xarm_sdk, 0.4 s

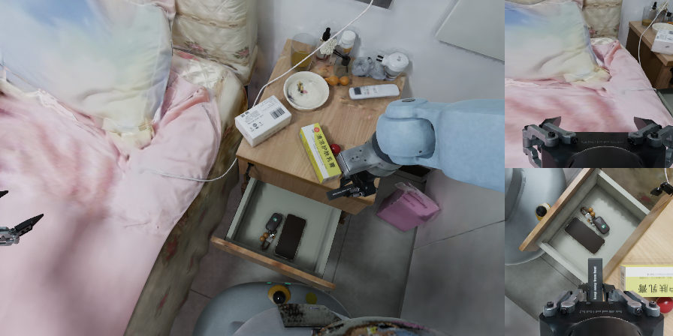R 371 -133 70, 0 8 -100, 94 35 2, 21. L 299 572 138, 70 -40 -59, -48 -88 2, 104. Camera 122 79 807, 38 1 -93, 3 -100 0
right.set_servo_cartesian([370.6, -133.3, 70.0, 178.7, -4.2, 110.3])
right.set_gripper_position(173)
left.set_servo_cartesian([299.0, 572.5, 137.5, 177.9, -53.6, -26.7])
left.set_gripper_position(850)

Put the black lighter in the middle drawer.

right.set_servo_cartesian([334.6, -114.8, 29.1, 179.0, -3.2, 123.2])
right.set_gripper_position(0)
